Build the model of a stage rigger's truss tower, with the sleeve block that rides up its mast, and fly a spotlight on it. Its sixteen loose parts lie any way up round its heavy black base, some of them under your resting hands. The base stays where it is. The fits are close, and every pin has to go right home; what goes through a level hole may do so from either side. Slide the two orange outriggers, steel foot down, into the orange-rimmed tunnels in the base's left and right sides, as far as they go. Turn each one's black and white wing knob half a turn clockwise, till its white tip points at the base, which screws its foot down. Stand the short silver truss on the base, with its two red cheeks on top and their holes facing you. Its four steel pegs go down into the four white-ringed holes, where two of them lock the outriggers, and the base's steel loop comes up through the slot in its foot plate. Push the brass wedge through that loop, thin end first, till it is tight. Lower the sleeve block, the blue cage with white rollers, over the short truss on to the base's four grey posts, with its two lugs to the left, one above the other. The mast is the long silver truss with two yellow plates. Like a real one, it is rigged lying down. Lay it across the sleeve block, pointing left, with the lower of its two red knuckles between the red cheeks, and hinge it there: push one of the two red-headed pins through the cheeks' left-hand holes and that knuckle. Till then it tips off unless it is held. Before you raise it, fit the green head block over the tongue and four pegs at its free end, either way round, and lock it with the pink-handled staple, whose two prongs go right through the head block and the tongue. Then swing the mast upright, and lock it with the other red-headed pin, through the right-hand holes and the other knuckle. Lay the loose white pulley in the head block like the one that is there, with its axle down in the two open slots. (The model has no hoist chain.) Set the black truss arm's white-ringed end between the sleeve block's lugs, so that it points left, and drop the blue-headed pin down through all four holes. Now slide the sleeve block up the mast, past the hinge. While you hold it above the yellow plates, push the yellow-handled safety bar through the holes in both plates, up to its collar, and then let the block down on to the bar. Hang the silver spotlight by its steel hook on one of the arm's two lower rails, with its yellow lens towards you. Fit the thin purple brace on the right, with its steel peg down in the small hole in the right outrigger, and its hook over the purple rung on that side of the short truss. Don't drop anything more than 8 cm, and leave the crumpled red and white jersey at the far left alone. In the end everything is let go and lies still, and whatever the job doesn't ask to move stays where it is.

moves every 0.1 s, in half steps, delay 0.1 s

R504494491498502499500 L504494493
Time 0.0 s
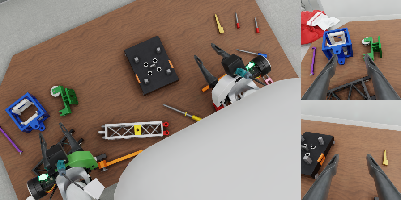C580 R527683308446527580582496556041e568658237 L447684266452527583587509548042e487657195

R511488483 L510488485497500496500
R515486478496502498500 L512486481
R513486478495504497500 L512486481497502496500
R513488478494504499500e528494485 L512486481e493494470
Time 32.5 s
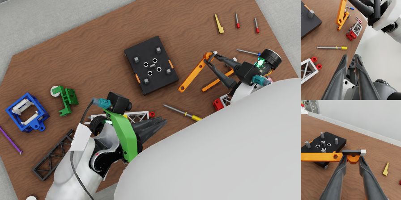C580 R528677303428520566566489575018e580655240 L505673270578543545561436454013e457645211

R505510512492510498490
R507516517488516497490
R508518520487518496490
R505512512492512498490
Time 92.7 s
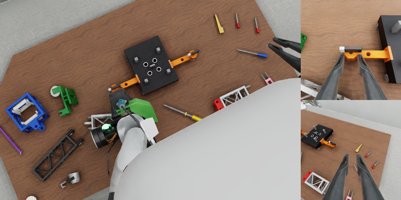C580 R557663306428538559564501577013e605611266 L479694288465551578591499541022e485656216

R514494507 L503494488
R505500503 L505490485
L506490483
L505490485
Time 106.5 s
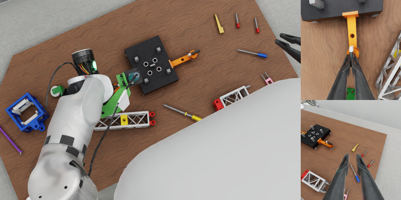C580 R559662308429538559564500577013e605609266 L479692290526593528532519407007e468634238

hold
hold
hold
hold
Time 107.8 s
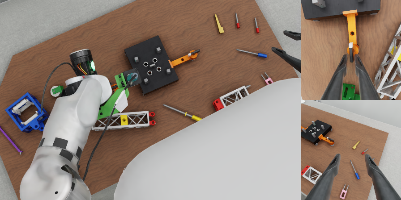C580 R559662306429544555560497580039e605608266 L478690289525593528532519407013e465634237

R494510477498476472500 L496484498
R489510477498478472500 L498494499e488480505
R491504487499488484500 Le493478510
R492506489498488486500 L496496503
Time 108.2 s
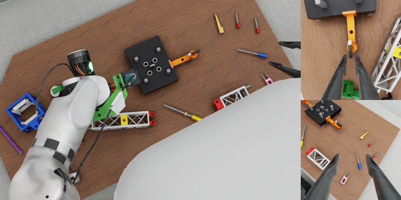C580 R558665301431558543546489588040e605605266 L478688288526592528533519407013e462632236

R488512483497482479500
R487508485499486484500
R486508487498486486500
R486512484498482481500
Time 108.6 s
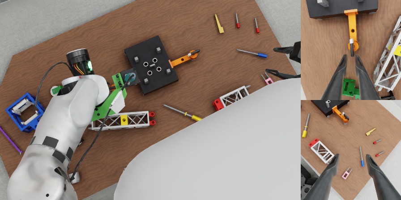C580 R556667298435568535535485593040e605606266 L478688288525593528532519407013e461630237

R485510486499484484500 Le497482510
R483512485499486484500 Le497480510
R481514484498484481500 L495498502
R482512487497484483500 L500500500
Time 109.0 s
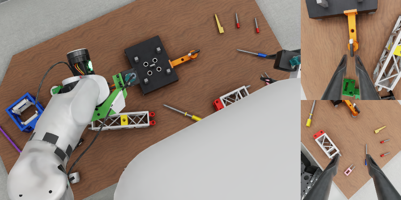C580 R553670295442577527521483596040e605609267 L478688288525593528532519407013e461629238

R482512487499484484500
R481514484500484482500
R480512486497486483500
R482512487497484483500
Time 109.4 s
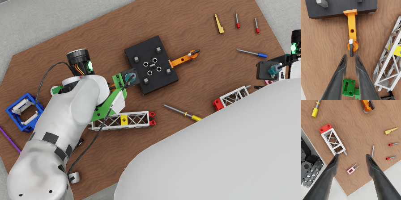C580 R550674291451585519508482598040e604614267 L478688288526593528532519407013e461628238

R482516487500484482500 Le500484509
R480516486500484482500 Le500484509
R480516486497484483500
R482516487497484483500
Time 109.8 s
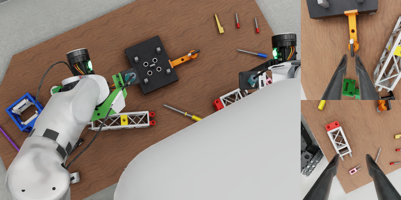C580 R547677288462591513494484598040e601621269 L478687289526592528532519407013e462627239

R483516489497484483500
R489508495500490491500
R489508495500492491500
R489514490500490487500
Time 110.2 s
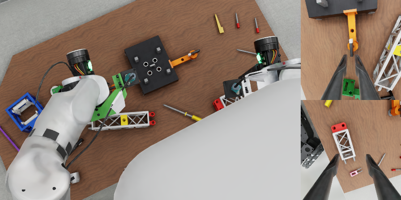C580 R544680286470595508483486598040e598626270 L478688288525593528532519407013e462626239

R487514491500488487500 Le503488508
R490512493499488488500 Le503486508
R493506496499494493500
R495506497499494493500
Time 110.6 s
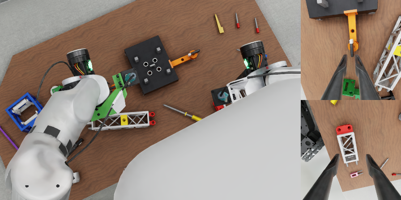C580 R542683284479598506475489596040e594630271 L478687289526592528532519407013e462625240

R495510497498492490500
R493510496500492491500
R494508495499494493500
R495508496499494493500
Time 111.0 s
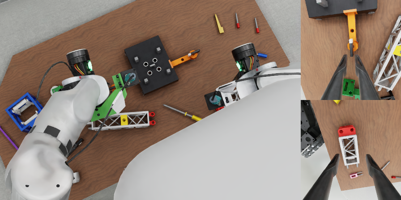C580 R541685283485599504470491595040e591633272 L478688288525593528532519407013e462625240

R495506497499494493500
R495506497499494493500
R495506497501494494500
R496506498500496496500 Le504490506
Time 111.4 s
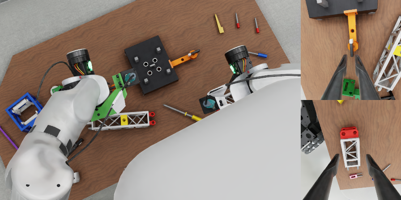C580 R540686283490599503465494594040e589634273 L478688288526593528532519407013e462625240

R498504499500496496500 Le504488506
R498504499500496496500
R496504498498496495500
R498504499498496495500e488492514
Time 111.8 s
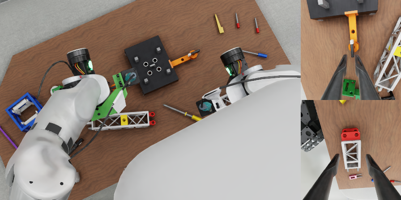C580 R540687282493600502463495593040e587635273 L478687289526592528532519407013e462624241

R498504499500496496500e490490515
R499504502502496496500
R496504498500496496500
R496504498501496494500
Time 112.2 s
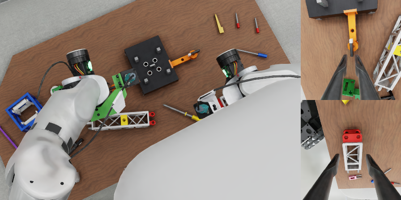C580 R540689282496600501460497592040e586635275 L478688288525593528532519407013e462623241

R496504498500496496500
R498504499500496496500
Re492490512
Re495488511 Le504492506
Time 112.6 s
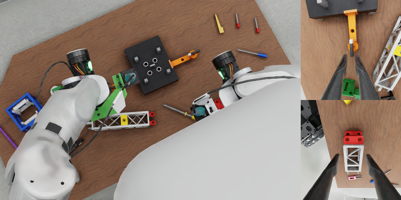C580 R539690281500600501458499591040e584635275 L478688288526593528532519407013e463623241

R500498504 Le504492506
hold
hold
hold
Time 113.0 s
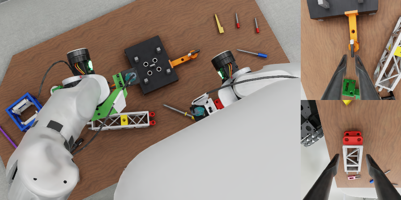C580 R539689281500600502457498590040e583634277 L478687289526592528532519407013e463623242

hold
hold
hold
hold
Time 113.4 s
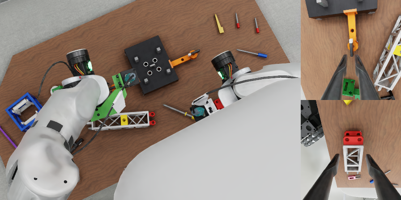C580 R539689281500600501457499590040e583634277 L478688288525593528532519407013e463623242

R500512500
R498524499498500499500
R498524495
R499522497
